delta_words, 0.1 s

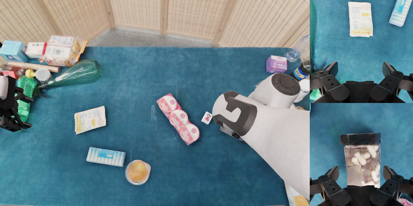R 308 784 242, 0 100 0, -52 0 -85, 85. L -444 671 249, 25 97 4, 18 0 -98, 85. Camera 845, -2 92 39, 100 2 0

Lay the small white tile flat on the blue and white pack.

R up 9 tipaway 0 L right 0 tipaway 0
